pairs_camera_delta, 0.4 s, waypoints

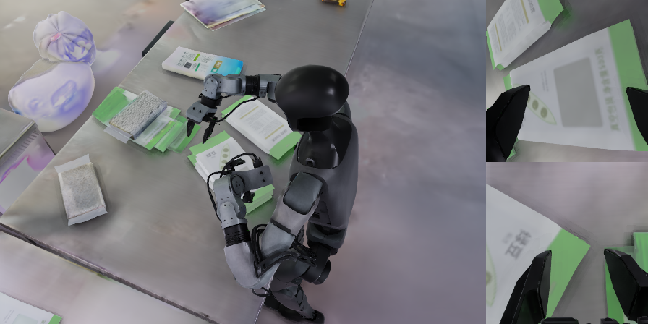R -142 -78 1106, -35 87 34, -88 -43 19, 45. L 11 46 993, 29 -9 95, 28 96 0, 81. Camera 950, 0 -59 -81

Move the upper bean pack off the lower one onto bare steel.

R: position x=-3 y=-4 z=+3 rotation rx=+5.2 ry=-1.5 rz=+3.0 grip=+1 | L: position x=-25 y=-14 z=-4 rotation rx=-3.0 ry=+0.8 rz=-2.9 grip=+1
